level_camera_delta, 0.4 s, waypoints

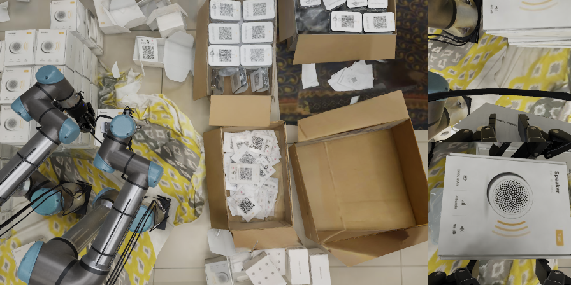R -352 1243 183, -20 97 12, 2 -12 99, 73. L -500 1244 183, 17 88 -45, 1 46 89, 31. Camera 1529, 0 100 10, 100 0 0

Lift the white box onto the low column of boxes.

R470480500500499501501 L475480500501495498499
